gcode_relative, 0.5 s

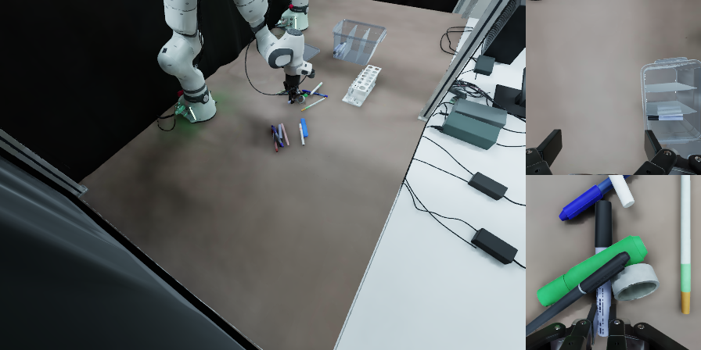R 367 -217 16, 0 0 -100, 90 -43 0, 15. L 550 524 478, -1 7 -100, -7 -99 -7, 88. Camera 854 -1146 862, -34 44 -83, 83 55 -6

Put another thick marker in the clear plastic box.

T1 G91 G1 X-3.9 Y-8.3 Z35.3 A-14.3 B6.8 C-1.0 S0.0
